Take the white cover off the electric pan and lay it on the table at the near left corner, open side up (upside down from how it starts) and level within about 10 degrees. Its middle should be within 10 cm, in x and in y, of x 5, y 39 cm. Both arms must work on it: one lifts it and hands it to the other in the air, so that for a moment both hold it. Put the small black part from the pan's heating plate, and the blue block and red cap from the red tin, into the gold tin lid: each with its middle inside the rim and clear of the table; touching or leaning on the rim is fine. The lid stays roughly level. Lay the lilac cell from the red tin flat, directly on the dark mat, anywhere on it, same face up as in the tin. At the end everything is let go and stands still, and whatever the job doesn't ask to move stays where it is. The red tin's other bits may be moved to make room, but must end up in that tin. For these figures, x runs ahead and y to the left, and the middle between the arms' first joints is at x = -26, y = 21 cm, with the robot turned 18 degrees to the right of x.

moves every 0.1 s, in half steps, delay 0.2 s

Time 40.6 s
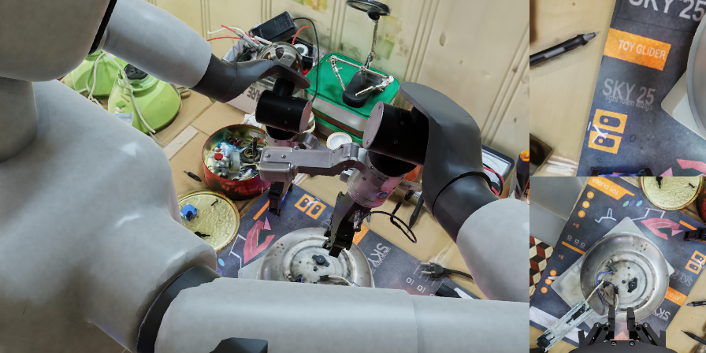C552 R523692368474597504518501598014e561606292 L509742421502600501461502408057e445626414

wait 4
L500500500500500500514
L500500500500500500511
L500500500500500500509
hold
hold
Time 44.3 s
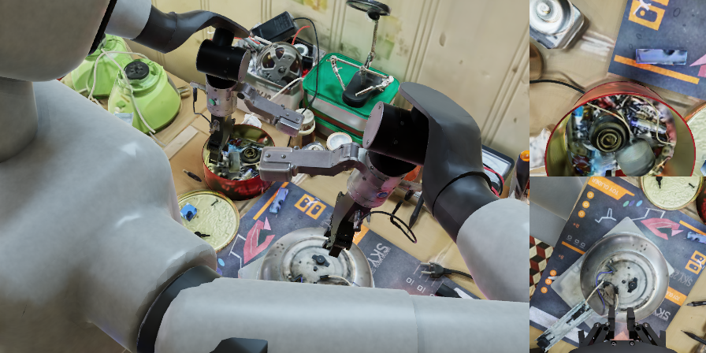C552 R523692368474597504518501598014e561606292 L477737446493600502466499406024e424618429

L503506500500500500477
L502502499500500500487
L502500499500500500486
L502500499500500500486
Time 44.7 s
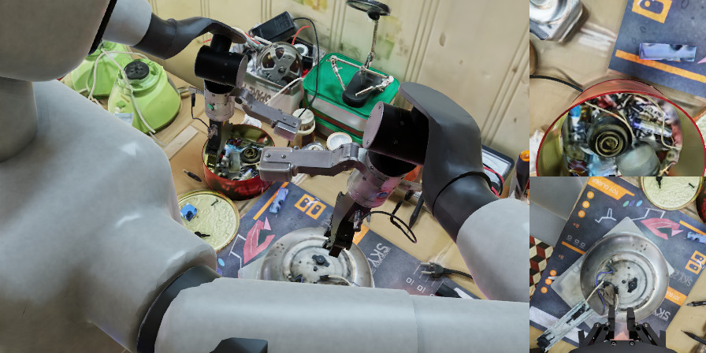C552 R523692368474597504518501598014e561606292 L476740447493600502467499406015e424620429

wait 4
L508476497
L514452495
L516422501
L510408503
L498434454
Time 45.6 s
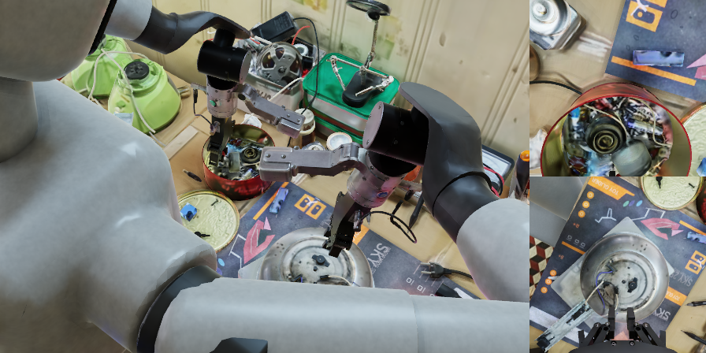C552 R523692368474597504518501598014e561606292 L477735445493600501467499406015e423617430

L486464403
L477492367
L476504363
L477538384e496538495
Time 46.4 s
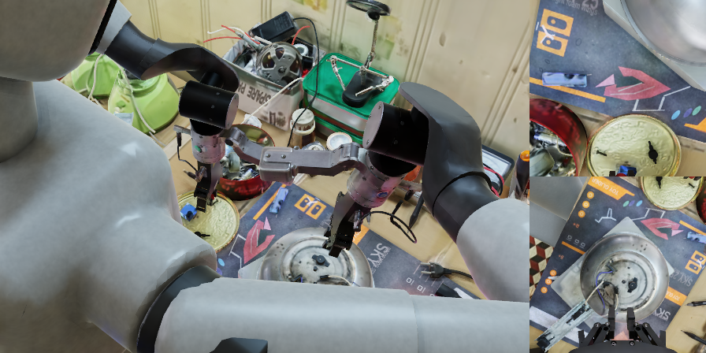C552 R523692368474597504518501598014e561606292 L473732412494600502467500406015e417619431

L493542500e527506489
L497518502e522492496
L500504510
L503498510
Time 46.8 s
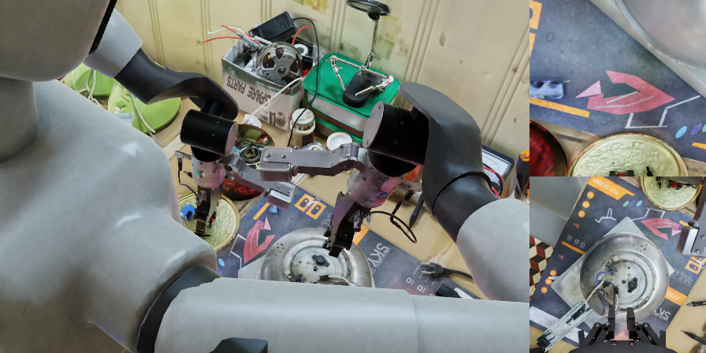C552 R523692368474597504518501598014e561606292 L472744410493600500467498406015e421624429

L502498506
L502498506
L501498504
L501500504
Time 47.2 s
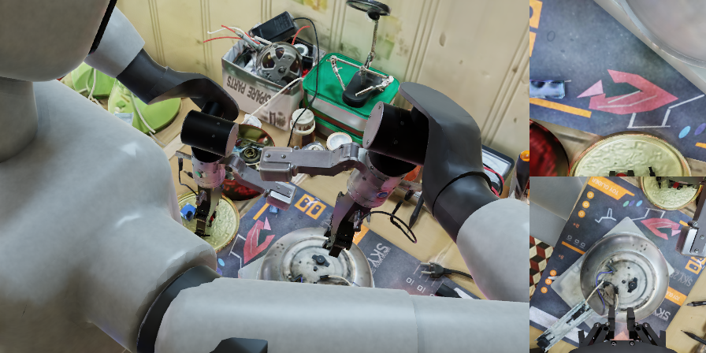C552 R523692368474597504518501598014e561606292 L472744411493600501467499406015e422624428

hold
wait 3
L500500500500500500514
L500500500500500500511
L500500500500500500508
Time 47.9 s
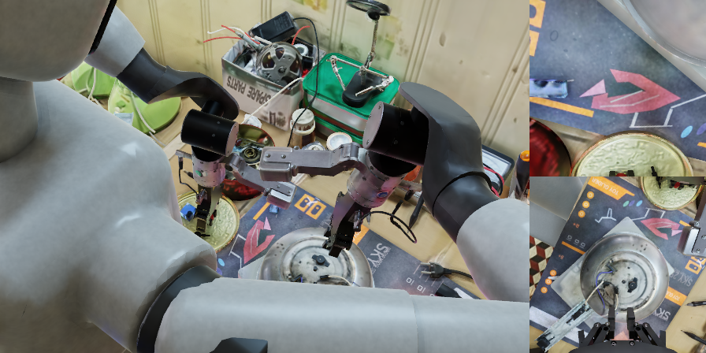C552 R523692368474597504518501598014e561606292 L472744411493600501467499406015e422623428

hold
hold
hold
L494462505
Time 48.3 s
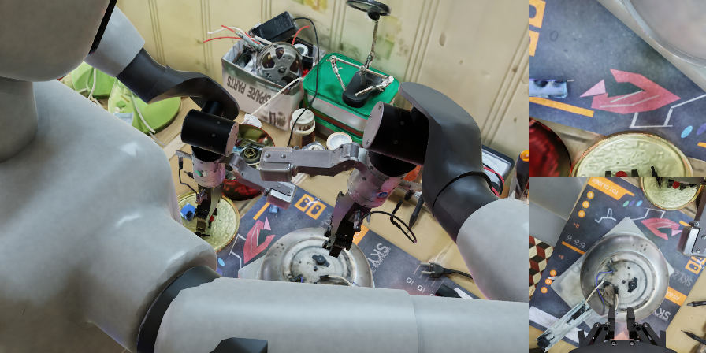C552 R523692368474597504518501598014e561606292 L472744411493600501467499406024e422622429

L490426510500500497500
L477398530
L460386540499500496500e433396528
L460394543e436398518
L463408541500500497500
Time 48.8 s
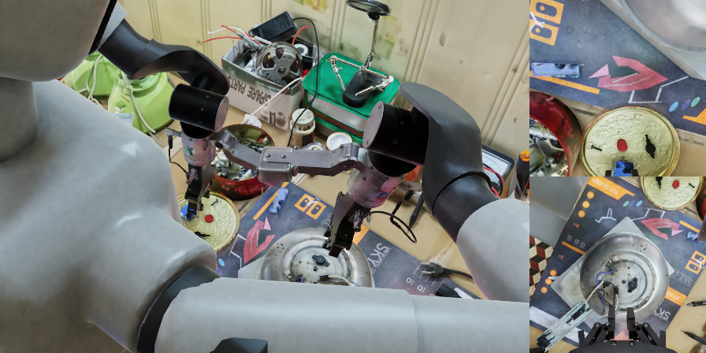C552 R523692368474597504518501598014e561606292 L468729415494600501466499406024e415613433

L479450521
L492484509
L496500498
hold
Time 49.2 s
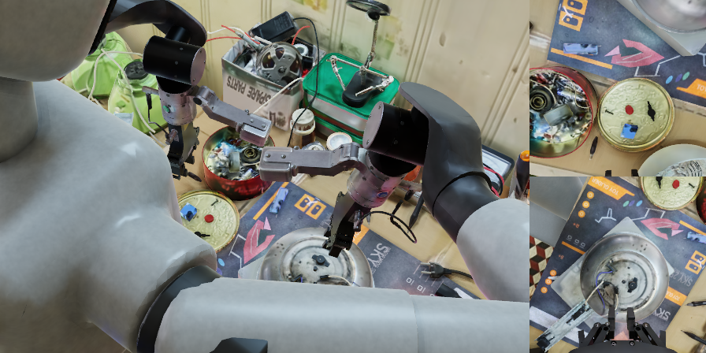C552 R523692368474597504518501598014e561606292 L463715421496600501466500406024e405599435

hold
hold
hold
hold
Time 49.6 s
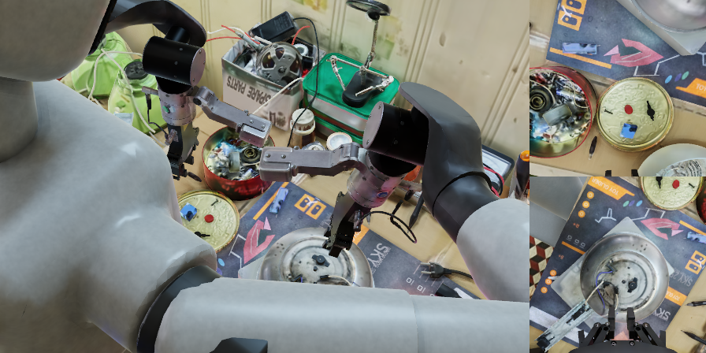C552 R523692368474597504518501598014e561606292 L463715421496600501466499406024e405599435

hold
hold
hold
hold
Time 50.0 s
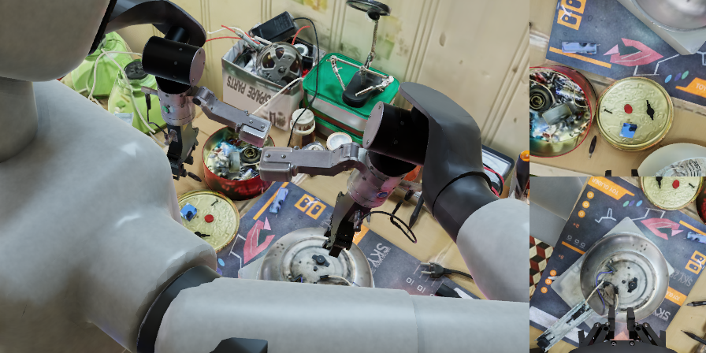C552 R523692368474597504518501598014e561606292 L463715421496600501466499406024e405599435

hold
hold
hold
hold
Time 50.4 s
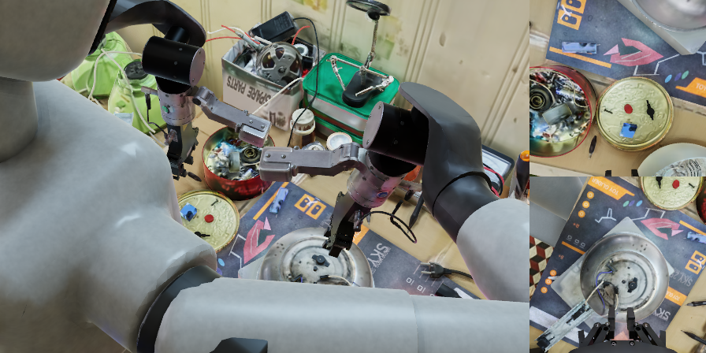C552 R523692368474597504518501598014e561606292 L463715421496600501466499406024e405599435

done
